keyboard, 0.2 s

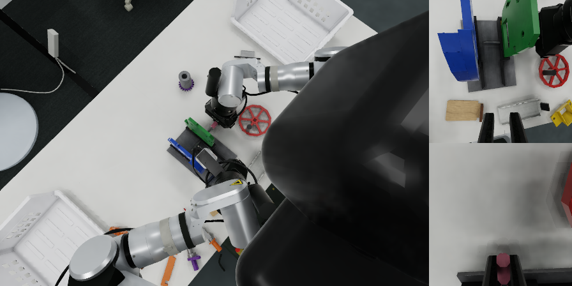R 12 907 262, -13 98 -16, 76 0 -65, 16. L 25 731 54, -10 92 38, 70 -21 68, 19. Camera 932, 0 98 19, 100 0 0

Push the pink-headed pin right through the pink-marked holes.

R> a2 s2 x16 L> x1
